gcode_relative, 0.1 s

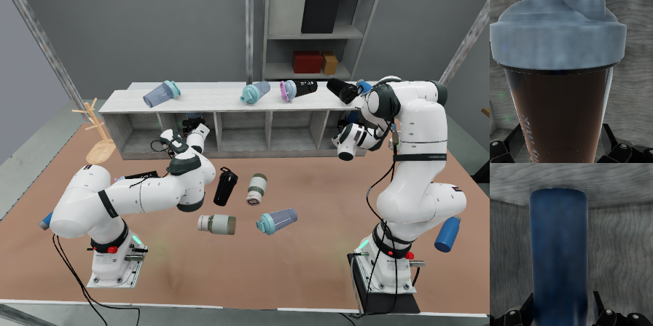R 737 -596 176, 94 -34 0, 34 94 -1, 66. L 730 327 126, 96 17 -25, 17 -99 0, 87. Camera -441 -3 967, 71 2 -70, 2 -100 -1

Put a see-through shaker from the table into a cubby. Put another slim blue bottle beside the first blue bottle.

T1 G91 G1 X0.1 Y0.3 Z0.2 A0.0 B0.0 C0.0 S65.2
T2 G91 G1 X-0.5 Y-0.5 Z-0.2 A0.0 B0.0 C0.0 S86.8
